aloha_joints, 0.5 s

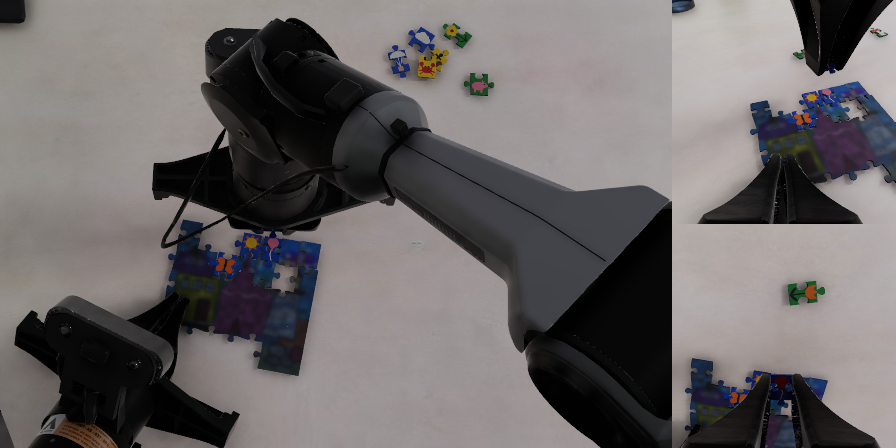R joints 45 121 -85 0 58 45, 284 -10 38, 0 1 -100, -1 -100 -1, 13. L joints -73 120 -17 -45 -70 -5, 214 64 12, 78 -38 -50, -44 -90 -1, 1. Camera 19 -10 831, 31 -6 -95, -1 -100 6
[-1.274, 2.090, -0.301, -0.780, -1.214, -0.092, 0.01, 0.786, 2.118, -1.480, 0.006, 1.007, 0.788, 0.13]

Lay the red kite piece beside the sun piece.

[-1.272, 2.089, -0.296, -0.774, -1.206, -0.092, 0.01, 0.849, 2.177, -1.589, -0.004, 1.067, 0.947, 0.09]
